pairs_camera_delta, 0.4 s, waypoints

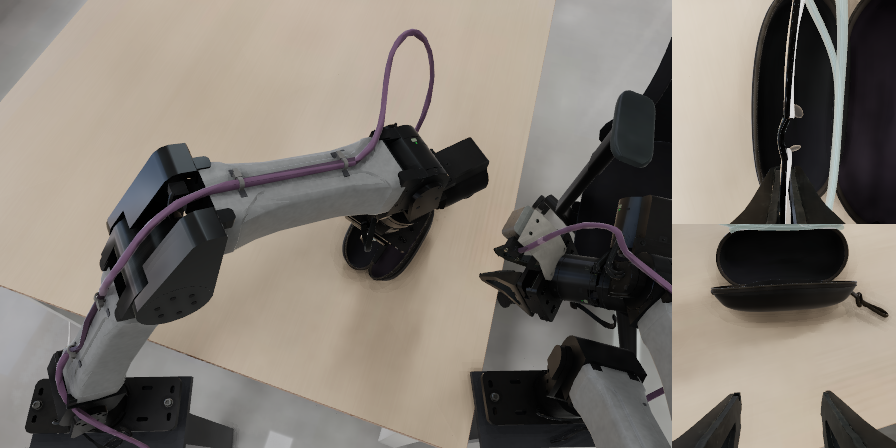R 223 58 657, -64 -8 77, 56 -73 38, 41. L 57 -6 714, -11 12 99, 83 56 3, 4. Camera 727, 0 -45 -89

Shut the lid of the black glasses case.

R: position x=+0 y=+0 z=+0 rotation rx=-0.1 ry=+0.1 rz=-0.1 grip=-1 | L: position x=+5 y=+10 z=+21 rotation rx=-0.2 ry=+0.5 rz=-0.3 grip=-4
